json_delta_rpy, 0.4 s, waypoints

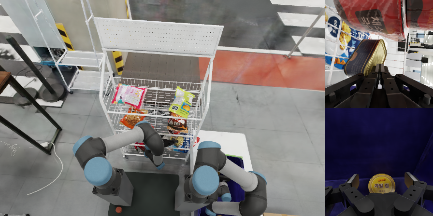R 270 -580 312, 84 -7 -54, -8 -100 0, 85. L 471 -163 452, 36 -86 -38, 14 -35 93, 1. Camera -196 -40 1943, 57 2 -82, 8 -100 3

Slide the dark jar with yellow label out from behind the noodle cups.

{"right": {"position": {"x": -0.3, "y": -0.3, "z": 0.0}, "grip": 1.00}, "left": {"position": {"x": 3.6, "y": 4.9, "z": -0.5}, "rotation": {"roll": 0.3, "pitch": 0.1, "yaw": -3.6}, "grip": 0.00}}
